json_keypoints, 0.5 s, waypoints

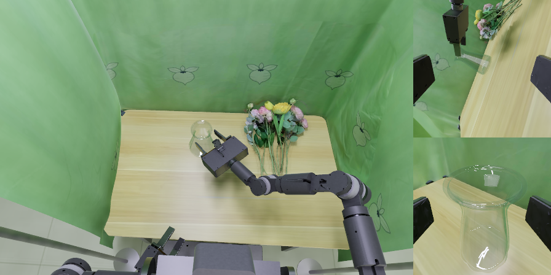R 546 48 166, 72 61 -34, 64 -76 0, 86. L 173 141 124, 88 -46 -8, -26 -35 -90, 86. Camera 39 35 1246, 43 1 -90, 5 -100 1
{"right": {"points": [459.4, -25.2, 206.2, 511.6, 88.1, 165.6, 579.8, 7.3, 165.5]}, "left": {"points": [66.7, 196.2, 133.5, 158.9, 122.3, 76.6, 186.5, 159.3, 172.0]}}

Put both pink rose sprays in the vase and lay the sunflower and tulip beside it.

{"right": {"points": [467.5, -33.4, 200.8, 516.6, 76.9, 149.7, 587.6, -0.5, 159.7]}, "left": {"points": [66.7, 196.3, 133.5, 158.8, 122.4, 76.5, 186.5, 159.4, 171.9]}}
